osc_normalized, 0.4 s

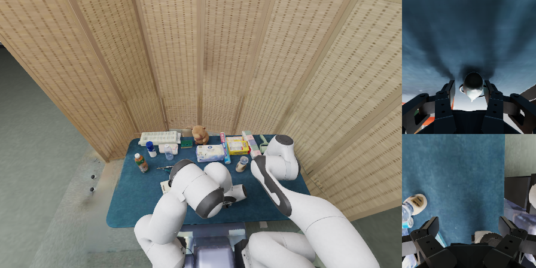R 331 -253 311, -1 -1 -100, -100 -1 1, 85. L 263 75 21, -3 74 -68, -100 -3 0, 42. Camera -76 79 1158, 64 1 -77, 3 -100 1

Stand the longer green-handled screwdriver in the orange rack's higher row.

[0.000, 0.000, 0.000, 0.000, 0.000, 0.000, -1.00, -0.036, -0.003, -0.002, 0.004, -0.008, 0.018, 0.98]
